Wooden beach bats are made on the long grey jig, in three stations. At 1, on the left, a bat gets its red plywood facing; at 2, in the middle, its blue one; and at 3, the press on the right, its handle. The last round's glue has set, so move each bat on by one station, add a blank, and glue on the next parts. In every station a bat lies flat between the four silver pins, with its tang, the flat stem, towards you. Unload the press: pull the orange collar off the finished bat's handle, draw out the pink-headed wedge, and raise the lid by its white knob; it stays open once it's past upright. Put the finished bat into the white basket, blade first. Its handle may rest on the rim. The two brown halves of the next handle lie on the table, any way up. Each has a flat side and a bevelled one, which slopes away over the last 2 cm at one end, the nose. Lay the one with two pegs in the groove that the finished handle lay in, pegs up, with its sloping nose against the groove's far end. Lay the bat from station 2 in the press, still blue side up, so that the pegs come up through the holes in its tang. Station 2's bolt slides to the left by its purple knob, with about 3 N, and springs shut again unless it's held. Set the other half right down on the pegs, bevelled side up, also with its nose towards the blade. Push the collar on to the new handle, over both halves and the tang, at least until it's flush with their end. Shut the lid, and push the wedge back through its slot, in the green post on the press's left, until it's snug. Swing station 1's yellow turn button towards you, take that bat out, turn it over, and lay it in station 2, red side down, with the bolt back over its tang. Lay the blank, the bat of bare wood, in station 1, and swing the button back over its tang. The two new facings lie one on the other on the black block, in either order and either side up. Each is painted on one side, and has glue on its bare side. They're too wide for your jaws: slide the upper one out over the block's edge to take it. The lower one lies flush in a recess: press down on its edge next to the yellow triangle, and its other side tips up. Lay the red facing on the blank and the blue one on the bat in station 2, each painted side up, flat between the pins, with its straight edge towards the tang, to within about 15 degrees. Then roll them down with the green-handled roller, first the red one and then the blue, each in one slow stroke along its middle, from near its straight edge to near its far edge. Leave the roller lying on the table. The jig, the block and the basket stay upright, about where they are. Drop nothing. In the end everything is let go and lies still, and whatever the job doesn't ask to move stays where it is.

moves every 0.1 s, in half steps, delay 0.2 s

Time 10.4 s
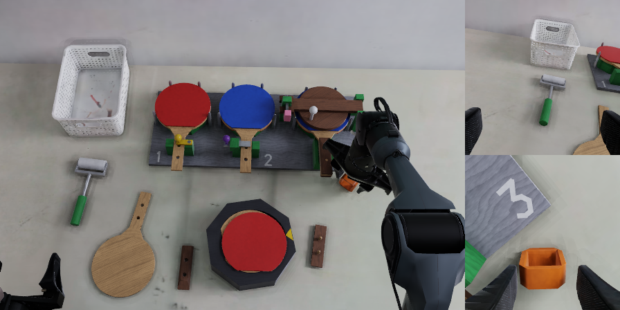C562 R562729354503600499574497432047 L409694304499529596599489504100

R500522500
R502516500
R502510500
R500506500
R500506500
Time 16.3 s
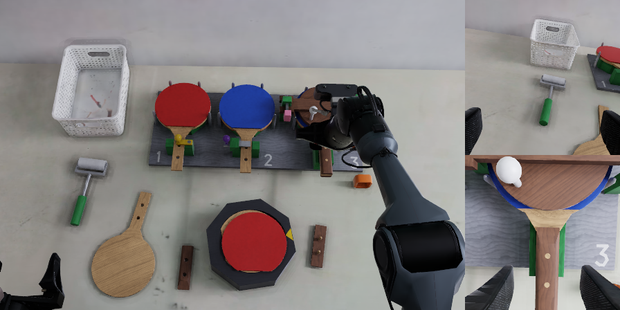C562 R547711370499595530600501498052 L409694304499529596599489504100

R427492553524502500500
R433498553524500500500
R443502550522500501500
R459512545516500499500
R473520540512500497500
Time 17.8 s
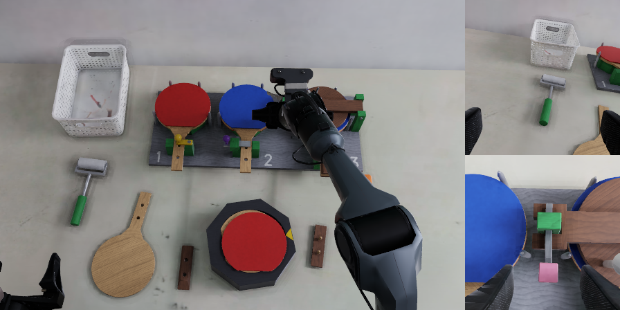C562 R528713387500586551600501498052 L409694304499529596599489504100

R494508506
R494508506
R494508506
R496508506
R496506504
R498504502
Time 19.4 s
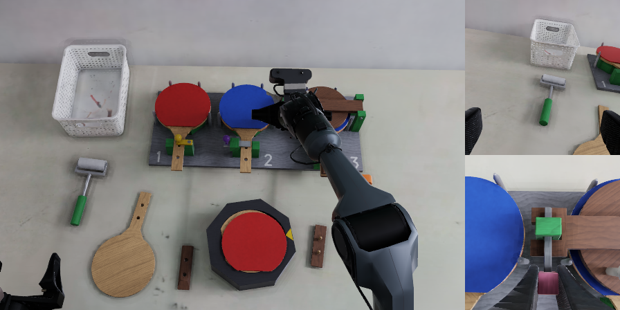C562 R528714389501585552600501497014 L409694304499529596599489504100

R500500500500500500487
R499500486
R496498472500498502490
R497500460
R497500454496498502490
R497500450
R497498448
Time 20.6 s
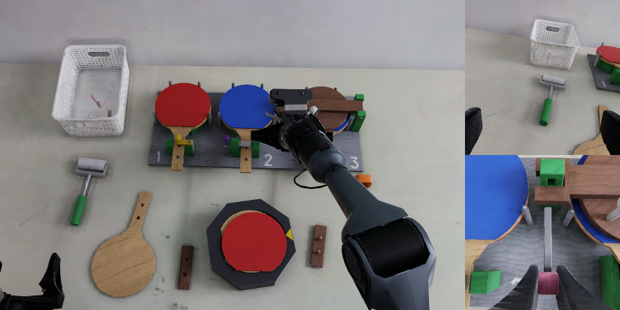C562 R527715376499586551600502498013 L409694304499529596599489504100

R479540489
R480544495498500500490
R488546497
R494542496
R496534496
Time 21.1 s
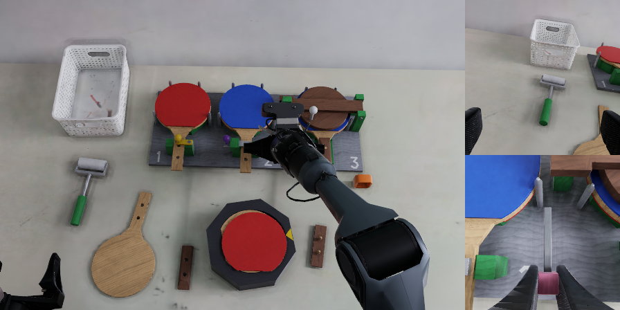C562 R523722372499586551600502498013 L409694304499529596599489504100

R498528496
R500520496
R502518496500502498490
R502518496
R502520496
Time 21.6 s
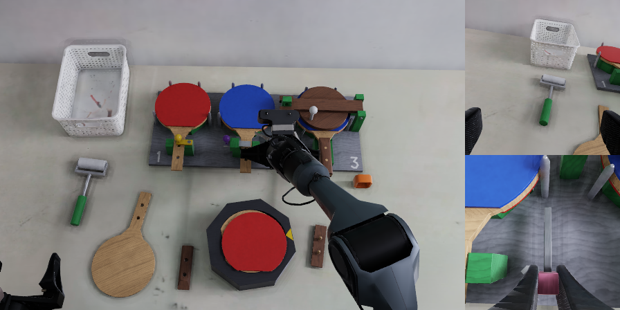C562 R522727372500586550600501498013 L409694304499529596599489504100

R502522496
R502518494
R502512494
R504508494
R504506496
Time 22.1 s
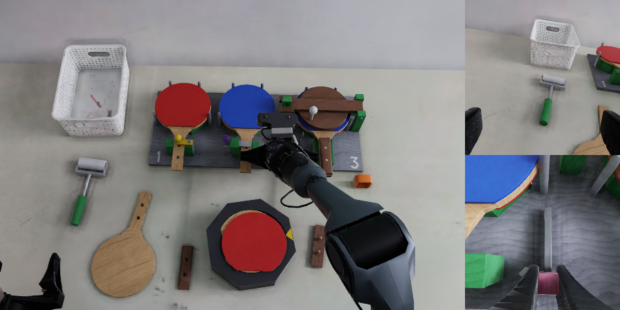C562 R522730372501586551600501497013 L409694304499529596599489504100

R504506496
R504506494
R502504496
R502502498
hold
hold
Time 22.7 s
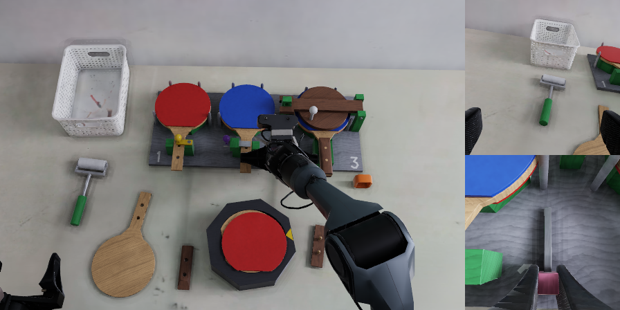C562 R522731372501586550600501498013 L409694304499529596599489504100

R500500500500500500531
R500500500500500500531
R500500498500500500524
R500500500500500500505
hold
hold
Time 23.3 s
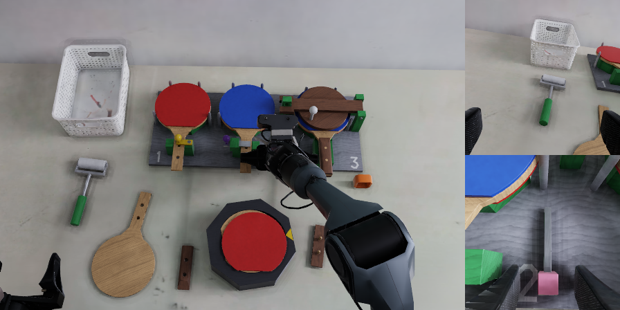C562 R522731372501586550600501498043 L409694304499529596599489504100

hold
R503476490
R509450479502502500500
R525430490508500501500
R539418509512500503500
R556418534516498505500
R576420555518498507500
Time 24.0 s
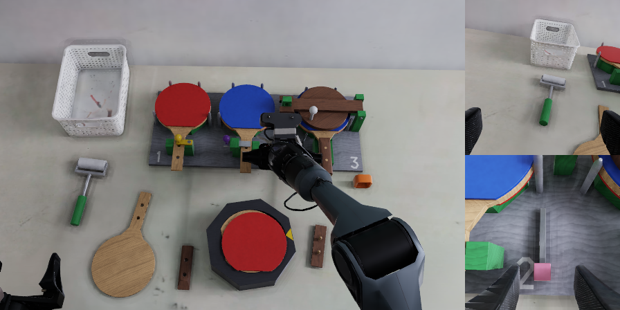C562 R524725370500585552600501498043 L409694304499529596599489504100

R580422565523498509500
R575420571525496508500
R554438565522496507500
R536456554518496505500
R521472543512498505500
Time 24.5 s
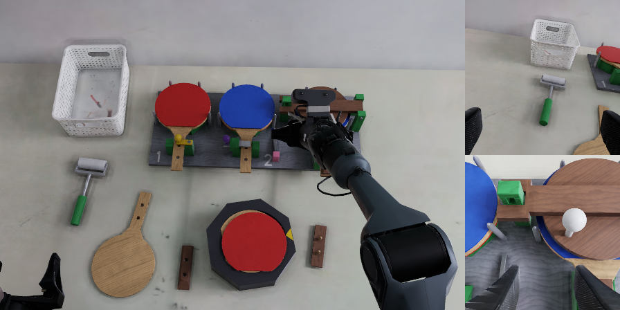C562 R537714379497580560600505499043 L409694304499529596599489504100

R514486529508498503500
R508498524
R503504520
R501504522
R503504522502500504500
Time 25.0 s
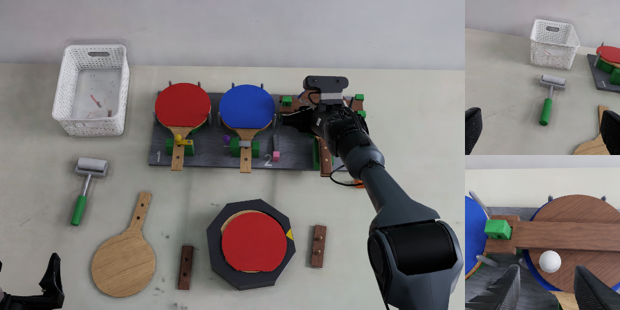C562 R542709386494575565600507502043 L409694304499529596599489504100

R503504522
R503504522
R503500516
R503494512
R503490510
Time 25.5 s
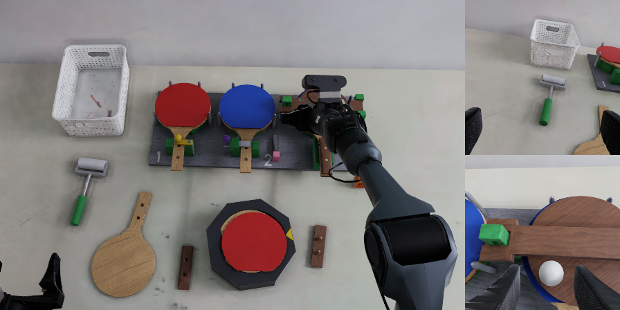C562 R541712389493576565600508502043 L409694304499529596599489504100

R503490510
R503490510
R505492508
R505492508
R502496506
hold
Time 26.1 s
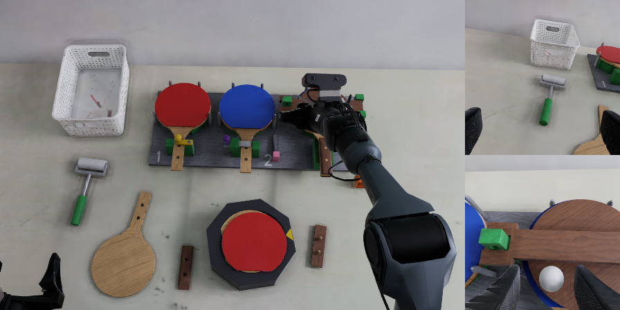C562 R541712390492575566600508502043 L409694304499529596599489504100

hold
hold
hold
R500500500500500500471
R500500498500500500471
R500500498500498500483
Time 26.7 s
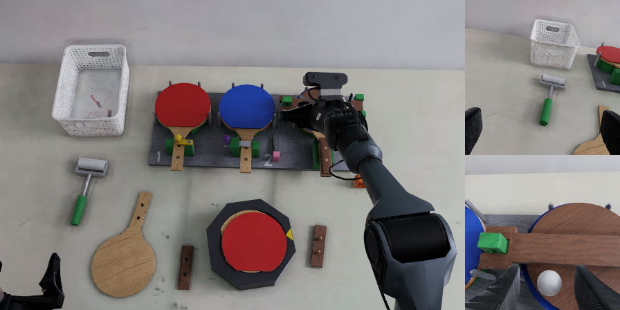C562 R542711390492575566600509502043 L409694304499529596599489504100

hold
hold
hold
R508478499503510510506
R520454499505522520500
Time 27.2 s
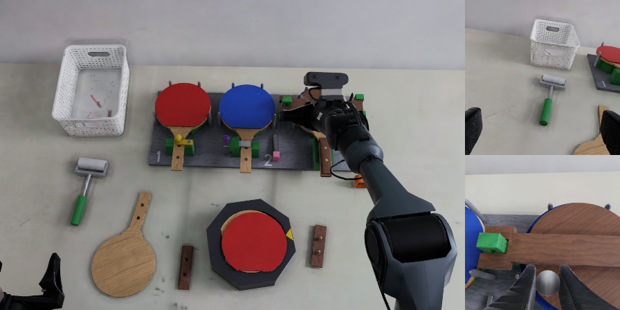C562 R542712390492575566600509502018 L409694304499529596599489504100

R532438498508530530500
R542426497509536538500
R552426497509536540500
R560428496509536538500
R568434495509536538500
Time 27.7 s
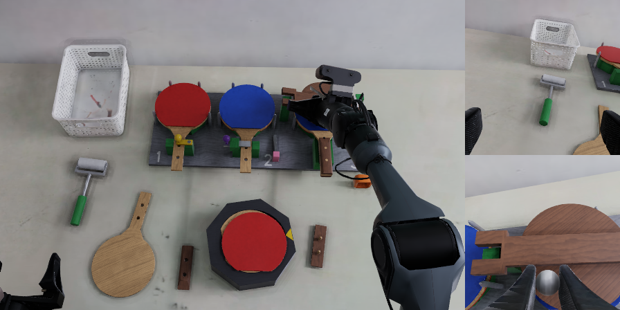C562 R544706390491572568598520492018 L409694304499529596599489504100

R574440495509534538500
R580450495507534540500
R584458494507532538500
R588466496507530538500
R592474496507528538500
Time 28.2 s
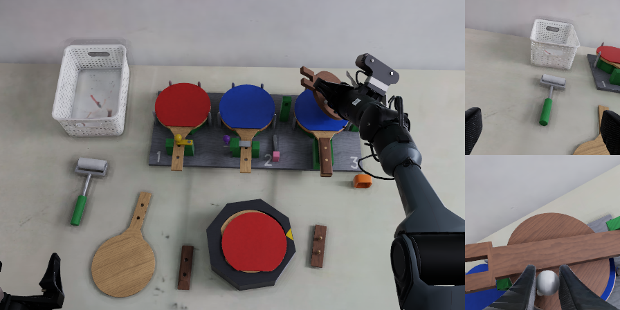C562 R553695390488566574583548471018 L409694304499529596599489504100

R596486496505528538500
R598494495504528536500
R594504496504526536500
R588512496504524532500
R570516495503518522500
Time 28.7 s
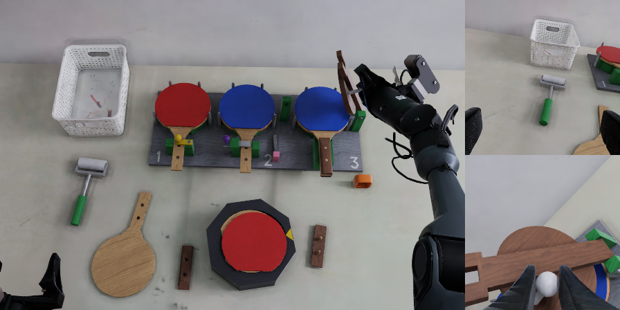C562 R565690390484560578563568461018 L409694304499529596599489504100

R558520496503514518500
R550522497501512514500
R546522497501510514500
R538522497499510510500
R534522498499508508500
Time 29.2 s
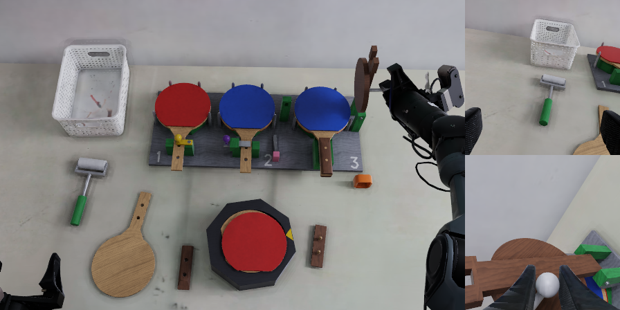C562 R576690389483554583544579457018 L409694304499529596599489504100

R532522498499508508500
R530522498501506508500
R530522498501506508500
R524520498500504506500
R518516499
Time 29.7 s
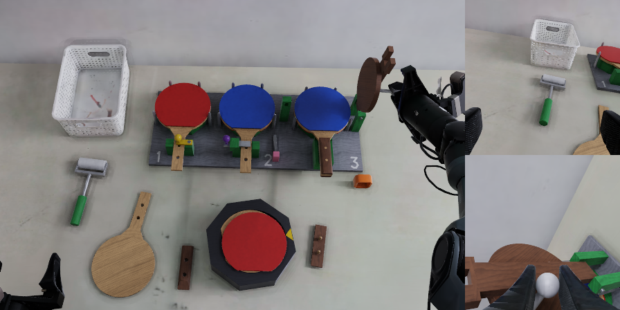C562 R581691389483551584534583456018 L409694304499529596599489504100

R512514499
R508512499
R506512500
R506512500
R504510500
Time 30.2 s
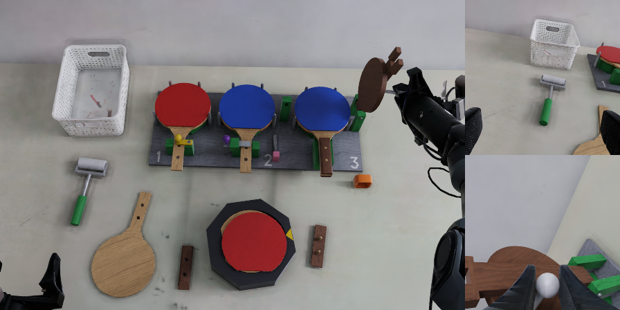C562 R583692389484550585530584456018 L409694304499529596599489504100

R502508500
R502508500
R500508500
R498506500
R496504500
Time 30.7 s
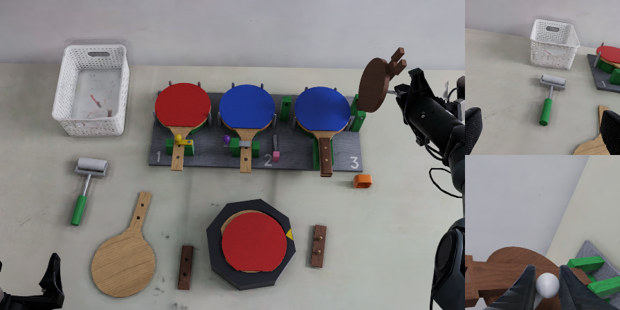C562 R584693389484550585530584456018 L409694304499529596599489504100

R496504500
R496502500
R494502500
R494502500
R496502500
hold
R498502498498500500526
R498500498498500500526
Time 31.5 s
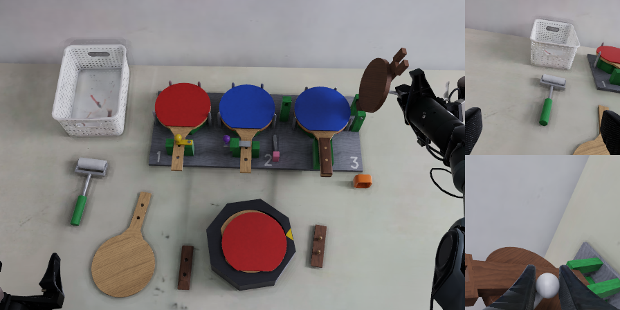C562 R585693389484550585531584456018 L409694304499529596599489504100

R498494498500500502516
R498482500
R500480500
R500482500
R500482500
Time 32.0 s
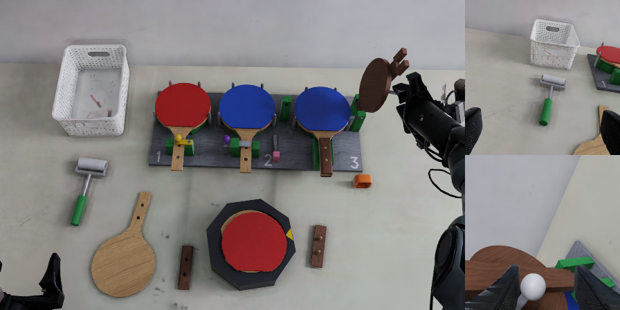C562 R585696389484553583533582454043 L409694304499529596599489504100

R500470476502500498500
R499460452502498494500
R478464441497488486500
R462472444492482476500
R451492453488476469500
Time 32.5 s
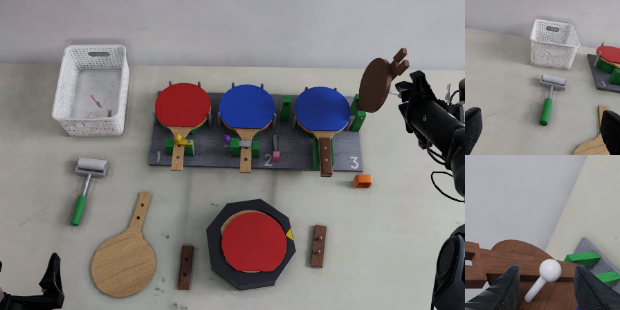C562 R584690385485551585533583455043 L409694304499529596599489504100

R443508460486472463500
R444530466481472461500
R450546467479472461500
R458562473477474461500
R464570476477474459500
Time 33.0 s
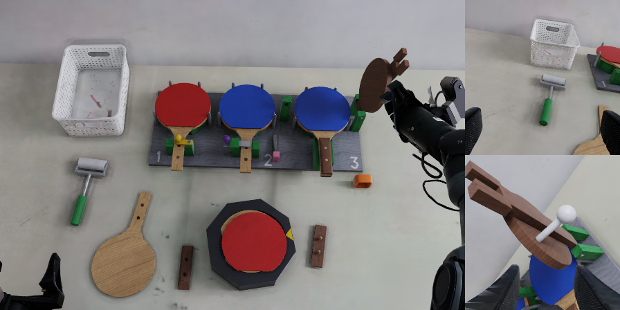C562 R574688377483560578556571457043 L409694304499529596599489504100

R465572484481474459500
R465580488481474459500
R461582493483472459500
R458578495483470459500
R454568495487470461500
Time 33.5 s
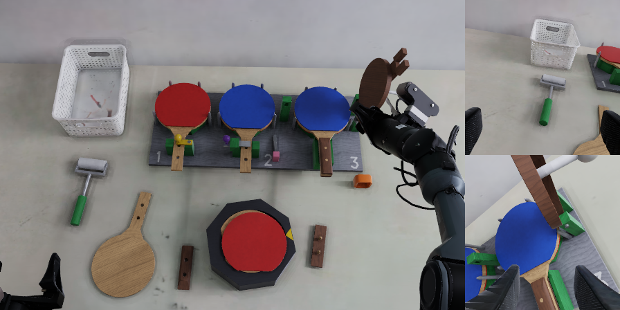C562 R565699373487573567580548463043 L409694304499529596599489504100

R451562493489468461500
R451554489493468460500
R453552483493466460500
R458550479492468464500
R466548476492470466500
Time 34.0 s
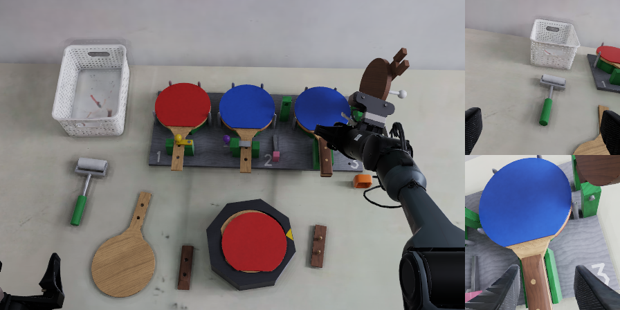C562 R555710371493580559595523480043 L409694304499529596599489504100

R481536483494480476500
R490538497497486482500
R496540506497492486500
R497538508497494490500
R499534510497496492500
